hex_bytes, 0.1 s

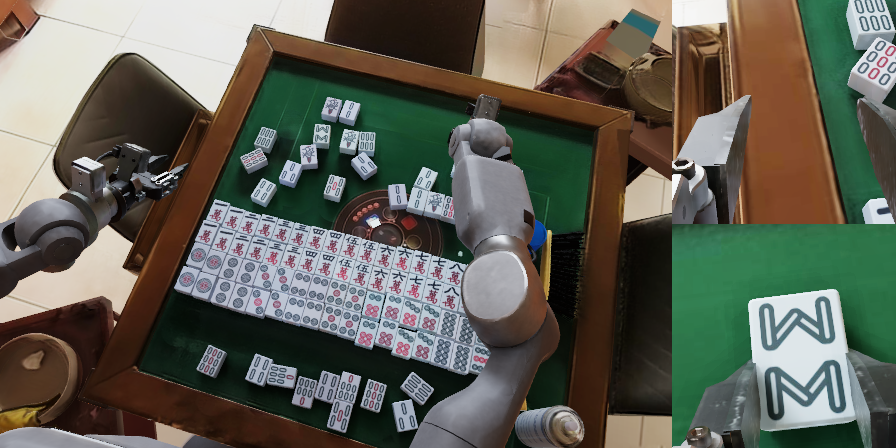R 297 996 636, 16 81 56, 96 0 -27, 35. L -313 861 500, 35 57 74, 91 0 -42, 44. Camera 992, 0 92 39, 100 0 0

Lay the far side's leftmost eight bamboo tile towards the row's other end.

8088048038047F68077D38008008008008008007EC
